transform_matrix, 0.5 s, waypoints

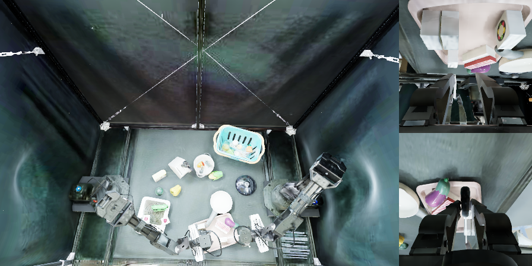R -182 -249 107, -6 38 -92, -98 -20 -2, 10. L -200 -73 83, 22 -74 -64, 96 27 2, 30. Camera -206 -1 1244, 44 -1 -90, 2 -100 2
right matrix: 0.190 -0.980 -0.058 -0.182 -0.905 -0.198 0.377 -0.249 -0.381 -0.020 -0.924 0.107; gripper: 0.010
left matrix: -0.162 0.962 0.220 -0.200 0.617 0.272 -0.739 -0.073 -0.770 0.016 -0.637 0.083; gripper: 0.030

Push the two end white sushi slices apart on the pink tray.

right matrix: 0.171 -0.984 -0.057 -0.181 -0.904 -0.179 0.388 -0.244 -0.392 -0.015 -0.920 0.111; gripper: 0.000
left matrix: -0.175 0.963 0.207 -0.204 0.596 0.271 -0.756 -0.074 -0.784 -0.009 -0.621 0.099
